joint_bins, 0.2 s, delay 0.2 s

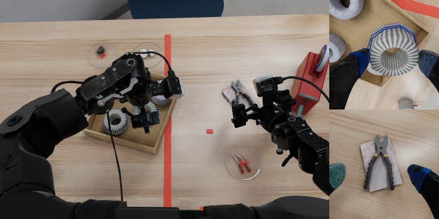R joints 27 48 -63 64 60 1 0, 370 -206 73, 73 27 -63, 33 -94 -2, 80. L joints -55 -21 72 74 -53 -28 80, 308 63 123, 2 -5 -100, -98 -21 -1, 62. Camera -1 -11 865, 39 3 -92, 2 -100 -3

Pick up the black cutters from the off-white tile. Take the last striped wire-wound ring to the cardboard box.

128 124 128 123 128 127 129 221 128 131 130 122 132 127 126 127
